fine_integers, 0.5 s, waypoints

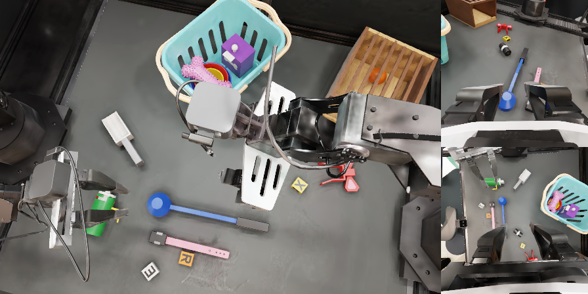R 7 -9 251, 1 50 -86, 100 0 1, 61. L -88 156 139, 21 -82 -53, -94 -32 12, 39. Camera -115 -29 700, 28 8 -96, 24 -97 -1
705,-856,25068,-19246,-19274,-5269,6111,-8754,15646,13912,19147,-12667,9445,3934

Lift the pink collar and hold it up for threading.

726,-849,25038,-19242,-19280,-5265,6232,-13736,12368,6719,16310,-16329,8680,3970
